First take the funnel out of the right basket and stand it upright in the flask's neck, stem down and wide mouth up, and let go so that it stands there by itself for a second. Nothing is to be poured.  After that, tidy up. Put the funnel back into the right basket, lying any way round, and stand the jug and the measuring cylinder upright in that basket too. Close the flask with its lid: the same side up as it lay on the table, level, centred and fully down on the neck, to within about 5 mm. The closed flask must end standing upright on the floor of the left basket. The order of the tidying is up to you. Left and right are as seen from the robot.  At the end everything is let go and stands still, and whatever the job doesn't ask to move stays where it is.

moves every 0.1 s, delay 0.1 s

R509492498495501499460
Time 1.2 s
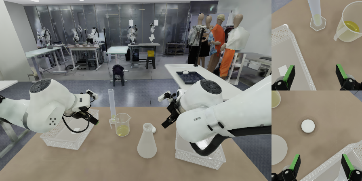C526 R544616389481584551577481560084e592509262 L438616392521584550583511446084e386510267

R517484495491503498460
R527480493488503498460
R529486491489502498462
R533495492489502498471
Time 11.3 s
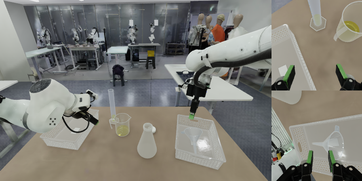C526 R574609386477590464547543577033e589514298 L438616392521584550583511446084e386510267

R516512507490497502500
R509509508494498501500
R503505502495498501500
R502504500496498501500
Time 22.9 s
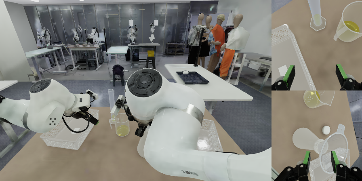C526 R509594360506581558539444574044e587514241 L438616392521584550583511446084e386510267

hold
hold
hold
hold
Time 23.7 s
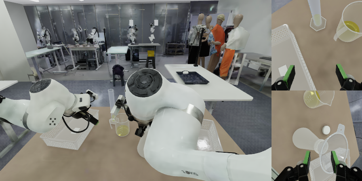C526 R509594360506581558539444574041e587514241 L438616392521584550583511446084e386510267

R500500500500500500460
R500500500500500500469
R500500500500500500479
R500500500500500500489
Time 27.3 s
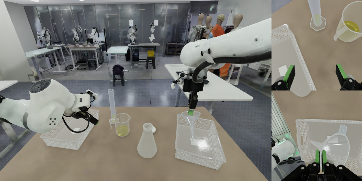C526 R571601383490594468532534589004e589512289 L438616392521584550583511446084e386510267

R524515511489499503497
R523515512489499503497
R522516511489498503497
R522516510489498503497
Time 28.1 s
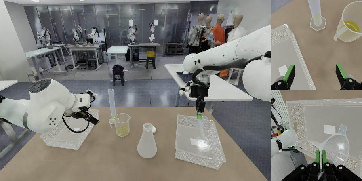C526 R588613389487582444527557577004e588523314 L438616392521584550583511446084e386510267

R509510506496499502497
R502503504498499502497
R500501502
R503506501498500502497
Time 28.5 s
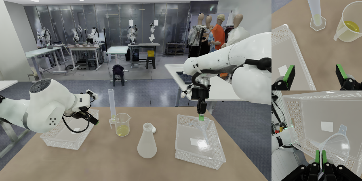C526 R591617391487579440526561575004e589527320 L438616392521584550583511446084e386510267

R504508502
R502505503498500501497
R501502502
R501503502499499501497
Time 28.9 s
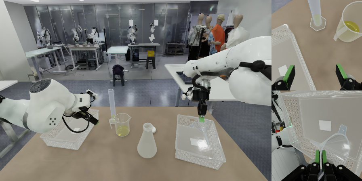C526 R593620391487577438526563573004e589529323 L438616392521584550583511446084e386510267

R502504502
hold
hold
R499497500
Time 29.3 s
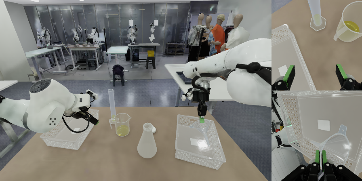C526 R594622392487577438526563573004e589530324 L438616392521584550583511446084e386510267

R499498500
R499498499
hold
hold
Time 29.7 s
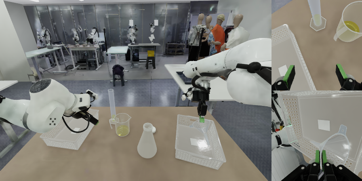C526 R593621392486577438525563573004e589530324 L438616392521584550583511446084e386510267

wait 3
R500505500
R500508500
R500510501501499500497
R500509501
R500508501501498500497
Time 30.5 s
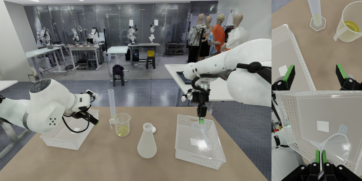C526 R593624392487578438524563574004e589530324 L438616392521584550583511446084e386510267

R501508500
R501507501
R501504501
R501502501
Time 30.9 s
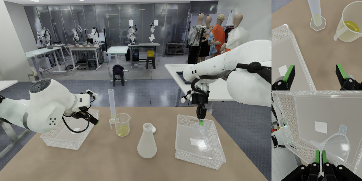C526 R593626391487578439523563574004e589530324 L438616392521584550583511446084e386510267

hold
hold
R501500501500499500525
R500500501500499500525
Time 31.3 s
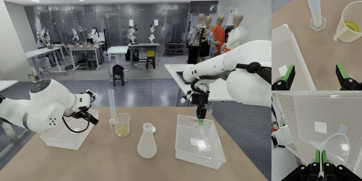C526 R593626392487578439523563575011e589531324 L438616392521584550583511446084e386510267

R500500501500500499523
R500501500500500499513
hold
hold
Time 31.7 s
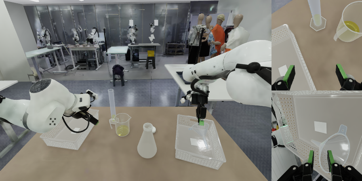C526 R593626392488578439523562575029e589531324 L438616392521584550583511446084e386510267

hold
hold
R502489508 L508491497498500500484
R503477516 L516483494496500501484
R503466511 L526481490495500502487
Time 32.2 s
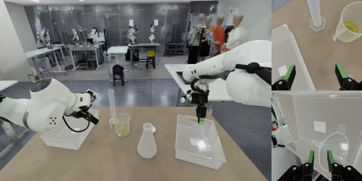C526 R594623395488579439523562575029e589531324 L441613391521585548583510445072e386510266

R501466500 L528486489495499502500
R499476483 L529493489495499501500
R498484473 L530493490496499501500
R497492466 L531493490496499501500
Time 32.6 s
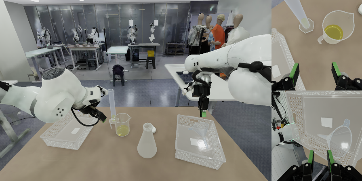C526 R594611389488578438523563574029e590526319 L455608386519589542583508445068e388510264

R498494467 L531494489496500502500
R498495468 L530494490495500502500
R498497467 L530494490495499502500
R498509473 L531495490496499501500
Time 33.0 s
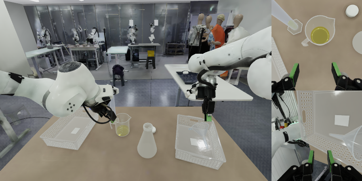C526 R593609377488578438523563575029e590520310 L466606382517592536583506445068e390510266

R498518478 L531495490496499501500
R499515489 L530496490496500501500
R499504496 L531495490496500502500
R499495501 L531495490496499502500
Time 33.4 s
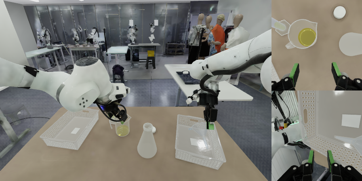C526 R593615372488578439523562575029e591517305 L479604377516594531583504445068e394510271

R499497499 L531496489496499502500
L531495490496500502500
L531496490496500501500
L531495490496499501500
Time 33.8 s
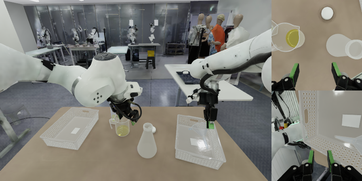C526 R593614372488578439523562575029e591517304 L492602372514596526583502445068e398511276

L530495490496499502500
L518497494
L515497496
L514498496498499500500
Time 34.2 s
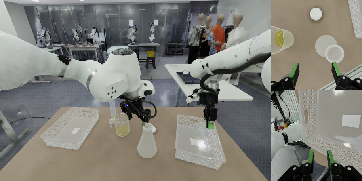C526 R593614372488578439523562575029e591517304 L502600369513597522584501446068e402512282

L519497493
L513498496498500501500
L508498498
L508498497499500501500
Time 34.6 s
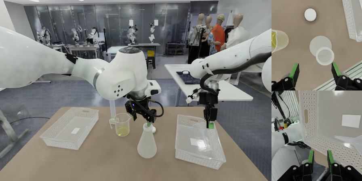C526 R593614372488578439523562575029e591517304 L507600367513597520584500446068e404512284

L509499497
L508499498499499501500
L506499499
L507499498499500501500
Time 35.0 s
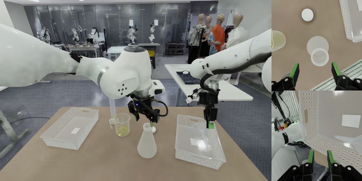C526 R593614372488578439523562575029e591517304 L510599366512598518584500446068e405513286

L507499498
L505499499
L502499499
hold
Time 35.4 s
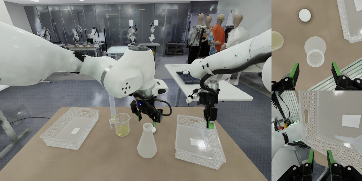C526 R593614372488578439523562575029e591517304 L512599365512598518584500446068e406514288

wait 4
L501509502
L502516503
L503518503
L503513503
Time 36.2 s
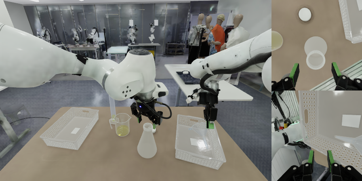C526 R593614372488578439523562575029e591517304 L513604366511598517584500446068e407514289

L501508502
L501508502
L501509502
L502508503
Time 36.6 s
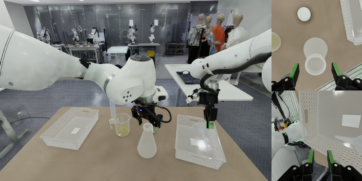C526 R593614372488578439523562575029e591517304 L513607366511598518584500446068e408515291

L502507502
L502508502
L501505501
L500502501
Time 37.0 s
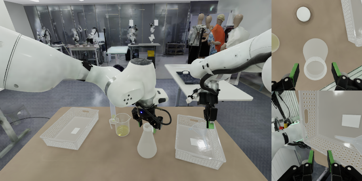C526 R593614372488578439523562575029e591517304 L513610367511598518584500446068e409515292

hold
hold
L500499501499500500460
L500499501499500500460
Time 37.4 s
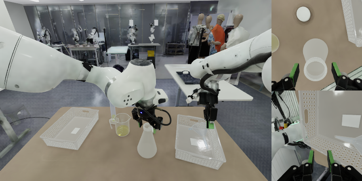C526 R593614372488578439523562575029e591517304 L513610367511598518584500446066e409515292

L501500500499500500460
L501501499500500500460
L501501500500500500460
L500500501500500500460
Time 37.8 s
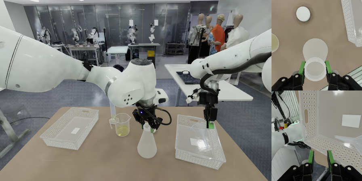C526 R593614372488578439523562575029e591517304 L513610367511598517584500446040e409515292

L500500501500500500460
L500500500500500500460
hold
L498484500
L496468500
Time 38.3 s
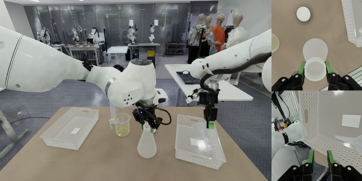C526 R593614372488578439523562575029e591517304 L513607367511598517584500446040e407514290

L483463499
L472472498500499500490
L465488498
L465493498500499500490
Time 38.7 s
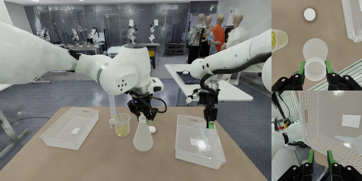C526 R593614372488578439523562575029e591517304 L504597367511598518585500447040e403512284

L466494497499498500490
L466494498
L465494499
L465494498500499500490
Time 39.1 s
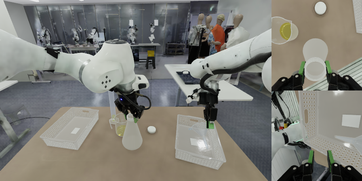C526 R593614372488578439523562575029e591517304 L490594367510598517586500448040e397510275

L466494498
L466493500500498500490
L465493502
L465494503
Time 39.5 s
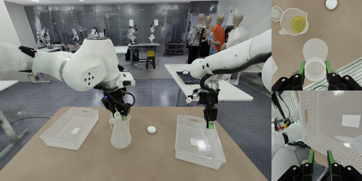C526 R593614372488578439523562575029e591517304 L475591368510598518587500451040e391510266

L466494503500499500490
L466494504
L467493504500498500490
L467494505
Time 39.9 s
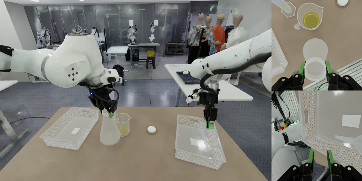C526 R593614372488578439523562575029e591517304 L461588371509598518588500453040e387510260

L467494506
L467494507500499500490
L467493508500498500490
L467493508
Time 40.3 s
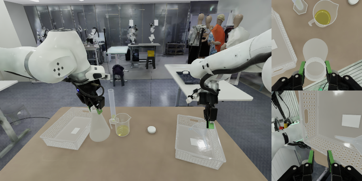C526 R593614372488578439523562575029e591517304 L449586374509598518589500454040e385511257

L467494509500499500490
L467494510500498500490
L468494510
L468493510
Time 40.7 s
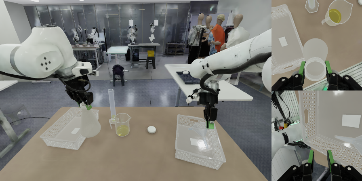C526 R593614372488578439523562575029e591517304 L434583379509598519590500456040e383511255

L468494511500499501490
L468494511
L468496511499498500490
L468498512
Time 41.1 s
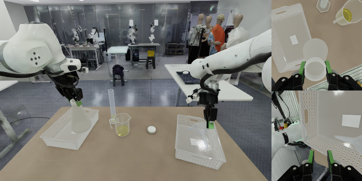C526 R593614372488578439523562575029e591517304 L423581383509598519591500458040e382511256

L467501513500499500490
L469503512
L470507512500499501490
L470512512
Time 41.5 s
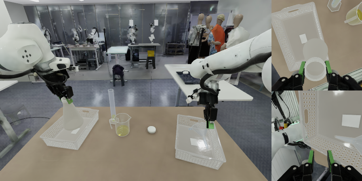C526 R593614372488578439523562575029e591517304 L410583388509598519591500460040e382511258

L474519511500499501490
L477523509
L488515504
L493515503500499500490
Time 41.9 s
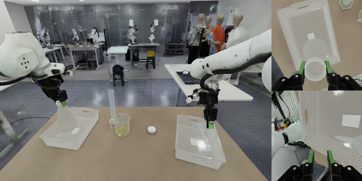C526 R593614372488578439523562575029e591517304 L400591392508598518592500461040e382510262

L496515502
L494521502
L495513502
L498508500
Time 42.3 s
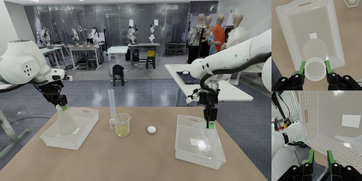C526 R593614372488578439523562575029e591517304 L399597393507598518592500461040e382510264

L500508500
L500511500
L499509500
L499506500
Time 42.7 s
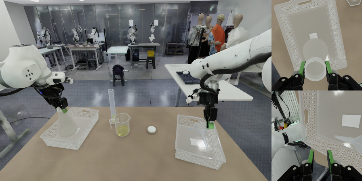C526 R593614372488578439523562575029e591517304 L399601393507598518592500461040e382510265

L499506500
L500508500
L500507500
L500503500
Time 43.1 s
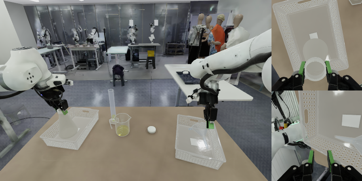C526 R593614372488578439523562575029e591517304 L399604393507598518592500461040e383510265

hold
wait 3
L500505499
L500508499
L500510500
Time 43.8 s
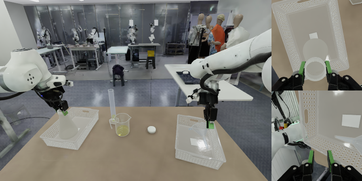C526 R593614372488578439523562575029e591517304 L398605393507598518592500461040e383510266

L500508501
L500507500
L499508500
L499508500
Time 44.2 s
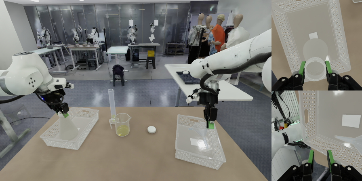C526 R593614372488578439523562575029e591517304 L398608393507598518592500461040e383510266

L500505501
hold
hold
hold
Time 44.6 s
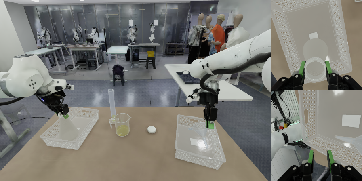C526 R593614372488578439523562575029e591517304 L398609393507598518592500461040e383510267

hold
L500500500501500500528
L500499500501500500528
L500500500500500500528
L500500499500500500521
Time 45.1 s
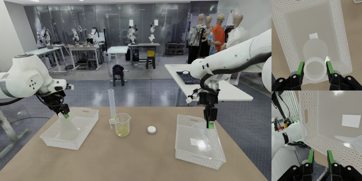C526 R593614372488578439523562575029e591517304 L398609393508598519592500461056e383510267

L500500500500500500513
hold
hold
hold
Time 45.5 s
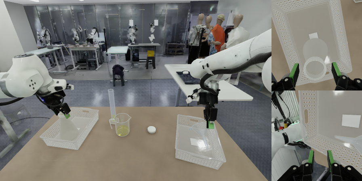C526 R593614372488578439523562575029e590516303 L398609393508598519592500461068e383510265

R490493502503502500500 L499486497
R481486503506503500500 L498472494
R471486503507503499500 L495461493
R469493503506503499500 L492463495
R478501504503502500500 L493478499
